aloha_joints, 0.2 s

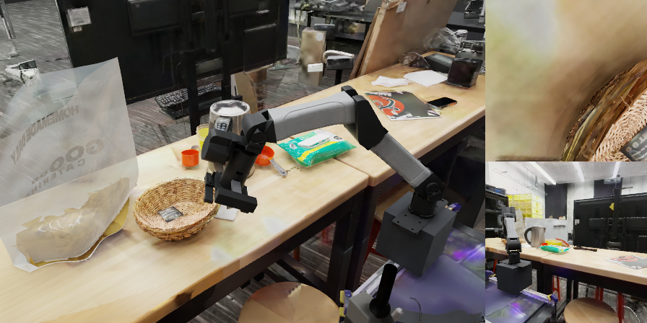R joints 57 139 128 -57 2 -85, 347 440 68, 24 29 -93, 58 72 38, 61. Camera -287 938 679, 63 -58 -52, -68 -73 0
[0.993, 2.420, 2.241, -1.003, 0.042, -1.483, 0.82]

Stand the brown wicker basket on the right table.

[0.985, 2.473, 2.240, -0.942, 0.041, -1.491, 0.81]
